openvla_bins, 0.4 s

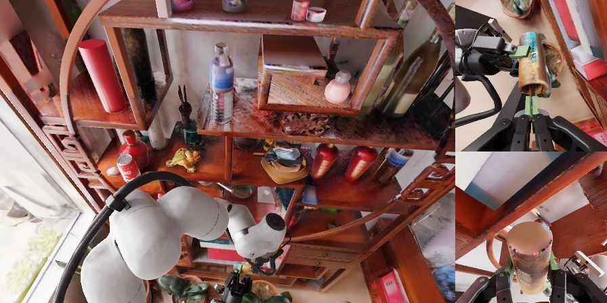R 79 532 1043, 39 -87 31, -76 -49 -42, 50. L 127 487 969, -9 76 65, 51 -52 68, 5. Camera 1099, 2 -70 -72

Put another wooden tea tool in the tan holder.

128 128 128 128 128 128 29 127 127 128 129 128 129 78
